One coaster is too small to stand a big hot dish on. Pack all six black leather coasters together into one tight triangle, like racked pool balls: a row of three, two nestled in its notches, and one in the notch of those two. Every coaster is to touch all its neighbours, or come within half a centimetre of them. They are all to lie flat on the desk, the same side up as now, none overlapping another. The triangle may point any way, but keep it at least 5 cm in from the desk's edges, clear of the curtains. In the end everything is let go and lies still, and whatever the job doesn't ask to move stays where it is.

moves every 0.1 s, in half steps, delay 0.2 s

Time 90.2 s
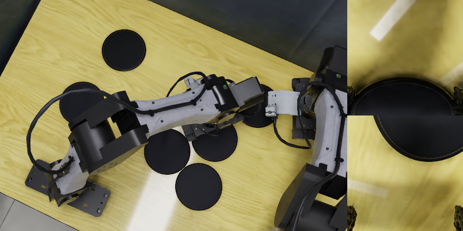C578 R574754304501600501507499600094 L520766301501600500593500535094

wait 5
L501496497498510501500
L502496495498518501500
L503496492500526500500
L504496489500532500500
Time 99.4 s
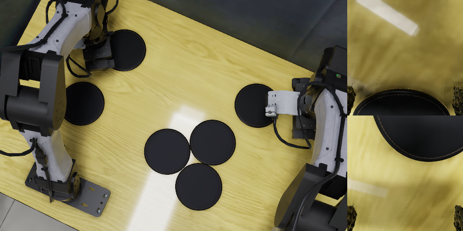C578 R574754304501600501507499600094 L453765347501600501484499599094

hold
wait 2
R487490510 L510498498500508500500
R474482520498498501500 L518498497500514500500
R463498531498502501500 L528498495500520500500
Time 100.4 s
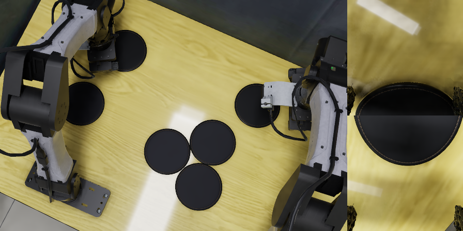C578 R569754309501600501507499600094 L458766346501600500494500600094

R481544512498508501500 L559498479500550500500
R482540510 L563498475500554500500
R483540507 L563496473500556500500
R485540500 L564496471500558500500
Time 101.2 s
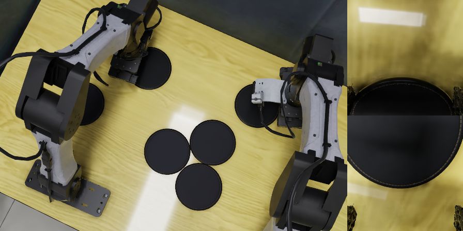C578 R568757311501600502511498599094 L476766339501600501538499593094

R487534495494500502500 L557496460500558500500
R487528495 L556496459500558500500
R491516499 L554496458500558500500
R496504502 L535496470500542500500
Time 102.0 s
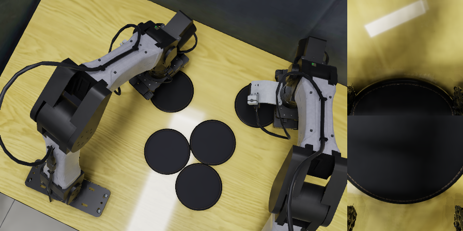C578 R566761311500600500511500599094 L491766329500600500574500567094

L519494479500526500500
L516494482500524500500
L518494481500524500500
L517494480500524500500
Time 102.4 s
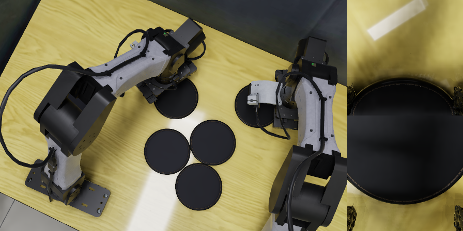C578 R566761311500600500511500599094 L494766326500600500581500558094

L514494483499520498500
L513494486499520498500
L514496483499520498500
L514494483499518498500
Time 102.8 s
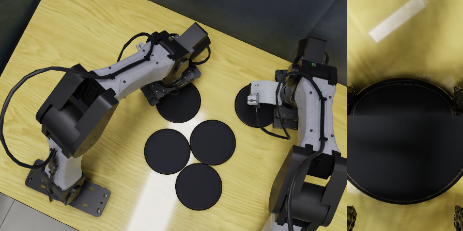C578 R566761311500600500511500599094 L496766324500600500585500552094

L512494486499514498500
L509494490499512498500
L507494491499510498500
L507494491499510498500
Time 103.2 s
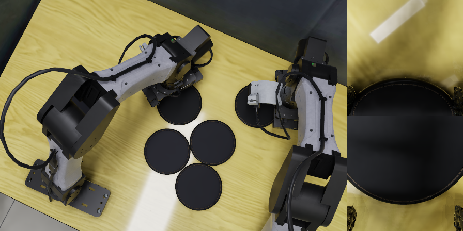C578 R566761311500600500511500599094 L497766323500600500587500549094

L505494491499510498500
L506494493499508498500
L504494494499506498500
L503494497
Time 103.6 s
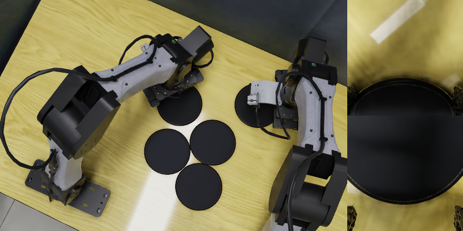C578 R566761311500600500511500599094 L498766323500600500588500547094

L501496497
L500496500
L500496500
L500496500
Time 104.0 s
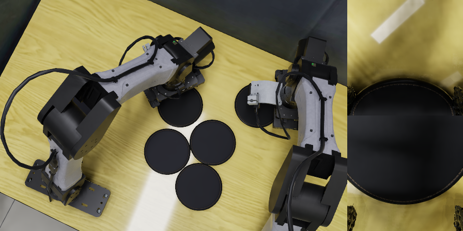C578 R566761311500600500511500599094 L498766322501600499589500545094

L500496500
L498496501
L498496501
L498496501
L498496501
L499496503
L499496503
L499496503
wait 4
R500504500 L501500497501502502500
R498510501500498500500 L504500494
R496512502 L509500492500506500500
R497514503500496500500 L511500489500506500500
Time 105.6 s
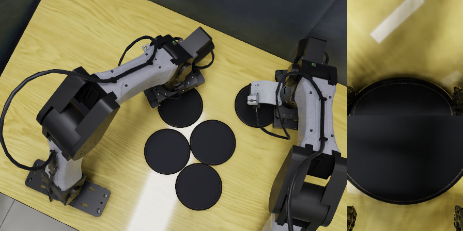C578 R566762311500600500511500599094 L498766322501600499589499545094

R497512508 L509500492
R498510510 L507500495
R498512510 L503502497
R498512510 L504502498
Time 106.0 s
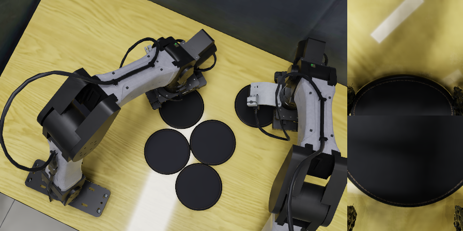C578 R566762310500600499511501599094 L499765321501600499590499543094

R498510510 L504502498
R498510510 L503502497
R499510507 L503502497
R501510506 L504502498
R500508504
R501506502
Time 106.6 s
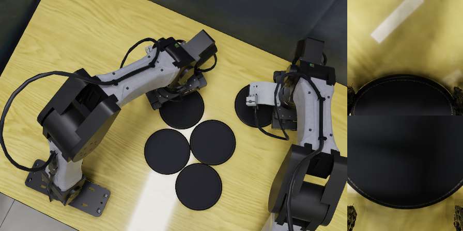C578 R565763311500600499510501599094 L500765321501600499590499543094

hold
hold
hold
hold
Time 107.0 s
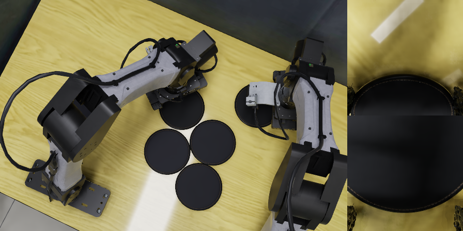C578 R566764311500600500509500600094 L500765320501600499591499542094

R490498502500506500500 L490502513500494500500
R480498504500514500500 L481502521500486500500
R470498506500522500500 L476500525500482500500
R468498507500528500500 L475500528500480500500
R474498505500536500500 L488470529503482497500
R480498504500542500500 L501442528508486492500
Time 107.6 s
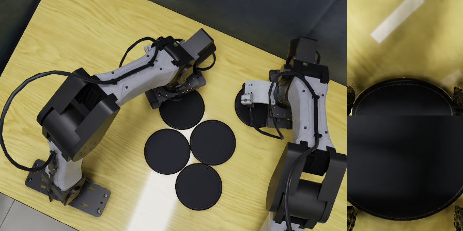C578 R561764312500600500515500599094 L498765322501600499589499545094

R486498502500540500500 L507434527511488489500
R471498504500526500500 L475440528508482492500
R455498506500514500500 L439456526501476497500
R455498506500506500500 L433474522498476501500
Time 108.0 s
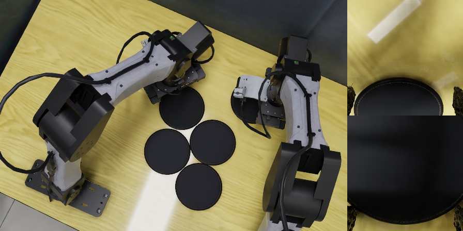C578 R558764313500600500527500596094 L499759325504600502588495547094

R459498505500502500500 L424484520497474503500
R465498504500500500500 L418488516497474503500
R465498504500500500500 L407490516497472503500
R464498502501498502500 L399490517498470501500
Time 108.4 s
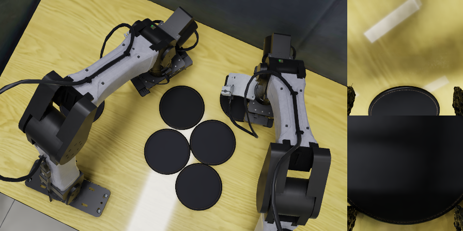C578 R551764314501600500525500597094 L489756329504600503582496557094

R470498502 L398492511500470500500
R478498501501502502500 L401494508500472500500
R487498501 L404496504500472500500
R492498501 L405498501500474500500
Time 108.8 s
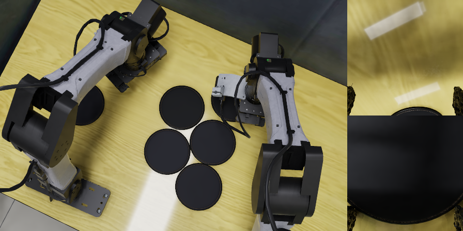C578 R546764314500600500521500598094 L473754332503600502572496570094

R494498501 L405500497500474500500
R494498501 L405500491500472500500
R494498501 L406502488502472499500
R496498500 L408502483502472499500
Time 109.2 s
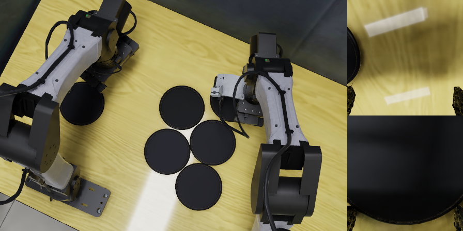C578 R546764314500600500521500598094 L457754332502600502558497581094

R498496501 L411506479503472501500
L412508477504470500500
L413510474504470500500
L421514473504472500500
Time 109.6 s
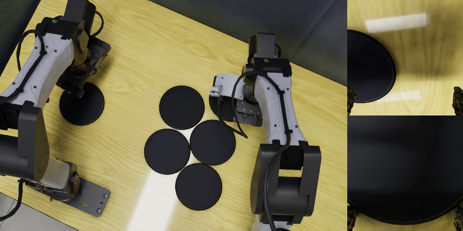C578 R545764314500600500522500597094 L443755327501600500544499590094

L433516474504474500500
L445520478504480500500
L460516487506486499500
L468516492506488499500
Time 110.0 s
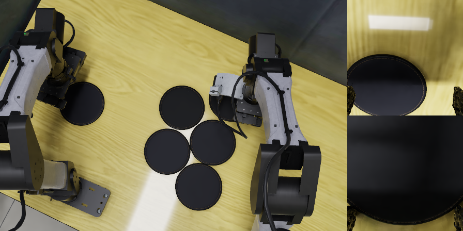C578 R545764314500600500523500597094 L433757321501600498533501594094

L475516493506490499500
L477518492505490502500
L480516493505492502500
L483510501507494501500
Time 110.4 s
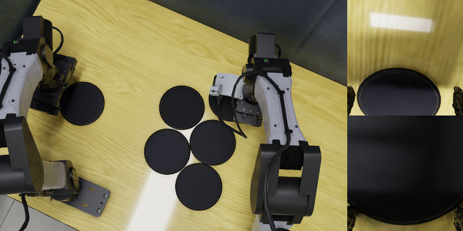C578 R545764314500600500523500597094 L430760318502600497528503596094

L484510503509494501500
L486514502509494501500
L488516498507494501500
L492516501507496501500
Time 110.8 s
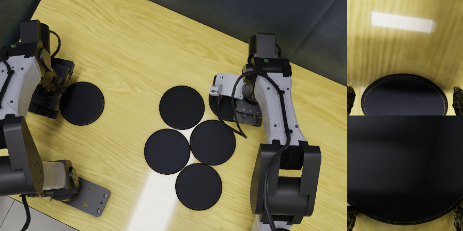C578 R545764314500600500523500597094 L429761317502600497527503596094

L494514507509498501500
L493512509509498501500
L493508509507498501500
L493506509507498501500
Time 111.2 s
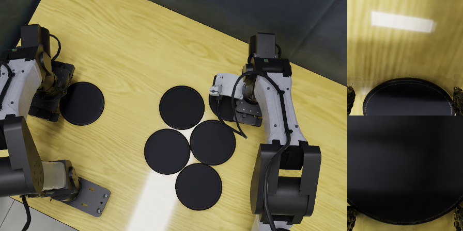C578 R545764314500600500523500597094 L429763316502600497527502596094

L492506508507498501500
L494504507507498501500
L494506507507498501500
L494502507
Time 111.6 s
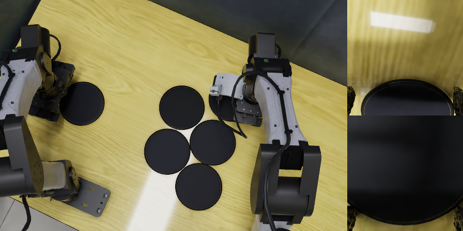C578 R545764314500600500523500597094 L429763316502600498527501596094

L494500507
L495500504
hold
hold
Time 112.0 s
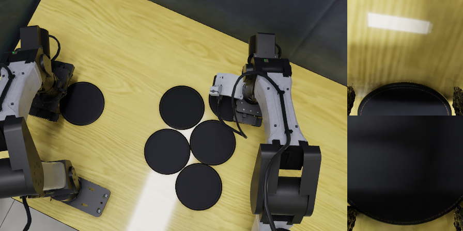C578 R545764314500600500523500597094 L428763317501600501526499597094

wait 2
R494498501500498500500 L500504500
R489498500 L502508499
R486498502 L502512499498498501500
R481498502500496500500 L502512499
